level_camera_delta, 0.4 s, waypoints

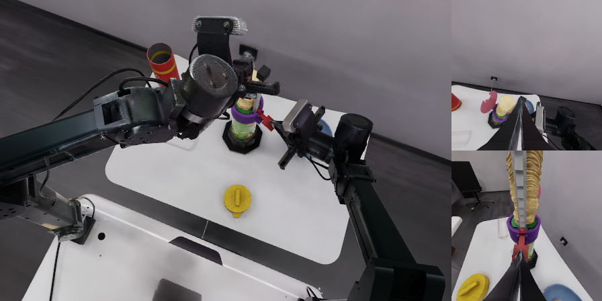R 116 689 283, -75 34 57, 61 0 80, 0. L 42 461 302, 52 40 75, 84 -40 -37, 0. Camera 912, 0 95 30, 100 0 0

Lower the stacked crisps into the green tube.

R499504498500499500500 L518507508525517525500
